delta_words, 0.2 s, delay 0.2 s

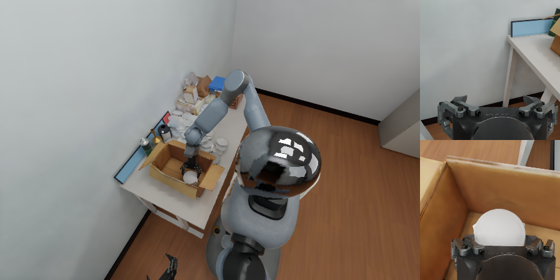R -119 995 449, -10 90 -43, -97 -1 23, 85. L -240 958 20, -62 57 53, 64 -1 77, 103. Camera 1071, 0 80 60, 100 0 0

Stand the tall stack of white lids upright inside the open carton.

R down 13 away 2 tipaway 0 open 18
